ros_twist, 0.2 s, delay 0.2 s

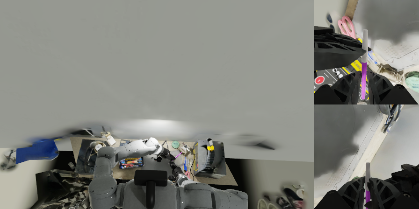R 260 -134 116, 73 38 -56, 36 49 80, 9. L 291 -153 125, -12 -70 -70, 68 45 -58, 7. Camera -27 -20 1485, 50 1 -87, 4 -100 1

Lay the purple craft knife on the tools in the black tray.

right_twist: {linear: {x: -0.014, y: 0.015, z: -0.005}, angular: {x: 0.00, y: 0.00, z: 0.00}}
right_gripper: {position: 0.000}
left_twist: {linear: {x: 0.000, y: 0.000, z: 0.000}, angular: {x: 0.00, y: 0.00, z: 0.00}}
left_gripper: {position: 0.000}
